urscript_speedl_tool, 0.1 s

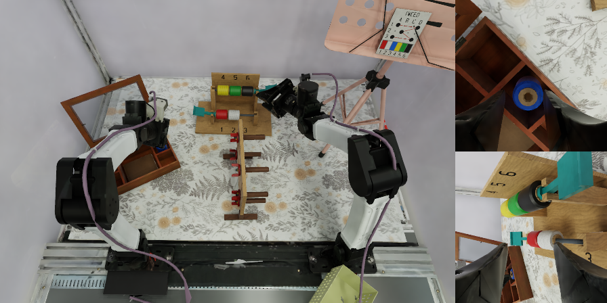R 131 735 635, -51 32 80, 48 88 -4, 49. L -239 820 521, 17 77 61, 96 1 -29, 44. Camera 896, 1 87 50, 100 -1 0

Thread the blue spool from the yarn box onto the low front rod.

speedl(in_tool([0.000, 0.000, 0.000, 0.00, 0.00, 0.00]), a=5) # right
rq_move(109) # right
speedl(in_tool([0.007, -0.001, -0.001, 0.01, 0.04, 0.01]), a=5) # left
rq_move(124) # left
